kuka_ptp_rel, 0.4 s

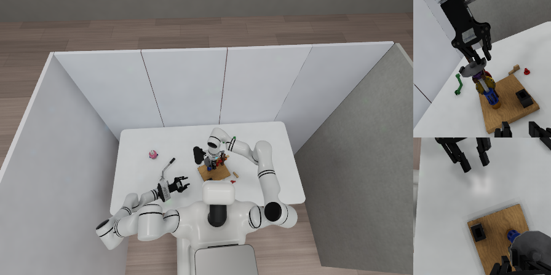R joints 86 100 -132 -61 79 87 -33, 342 -21 166, 0 0 -100, 99 13 0, 19. L joints 2 -82 -46 -77 -154 41 -19, 268 135 108, 46 -78 -43, -85 -25 -46, 32. Camera -120 43 1356, 48 -3 -88, -4 -100 1

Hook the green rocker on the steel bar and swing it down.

R: PTP_REL {A1 2.47, A2 -3.32, A3 2.54, A4 -1.72, A5 2.56, A6 3.98, A7 0.83}
R: GRIP(19.9)
L: GRIP(31.5)
